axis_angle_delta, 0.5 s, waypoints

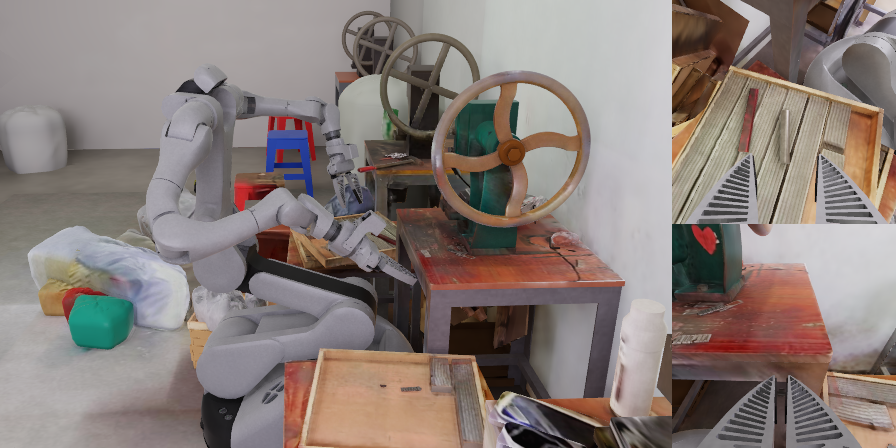R 565 -219 202, 80 16 -57, 20 -98 -1, 11. L 357 491 174, 30 -30 -90, -70 -71 0, 71. Camera 527 -1768 915, -9 93 -34, 99 10 0

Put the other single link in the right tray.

right position: -2.6 -14.6 -11.6; rotation: -0.02 0.06 -1.00 7.8; gripper: 0.7
left position: 0.0 0.0 0.0; gripper: 7.2
